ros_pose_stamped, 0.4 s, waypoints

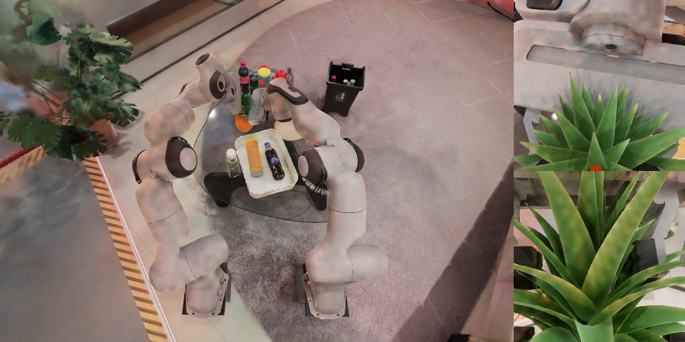R 729 97 260, 11 93 -34, 99 -12 0, 77. L 725 108 307, 4 -50 -87, -100 -7 0, 45. Camera -172 32 1251, 49 0 -87, 1 -100 0
right_pose: {position: {x: 0.7290, y: 0.0974, z: 0.2600}, orientation: {x: -0.612, y: -0.545, z: -0.428, w: 0.382}}
right_gripper: {position: 0.0774}
left_pose: {position: {x: 0.7251, y: 0.1076, z: 0.3073}, orientation: {x: 0.706, y: -0.660, z: 0.190, w: 0.174}}
left_gripper: {position: 0.0447}

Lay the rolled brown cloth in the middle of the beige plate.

right_pose: {position: {x: 0.7130, y: 0.0156, z: 0.2718}, orientation: {x: -0.642, y: -0.529, z: -0.420, w: 0.363}}
right_gripper: {position: 0.0777}
left_pose: {position: {x: 0.7262, y: 0.1072, z: 0.3064}, orientation: {x: 0.705, y: -0.660, z: 0.191, w: 0.177}}
left_gripper: {position: 0.0372}
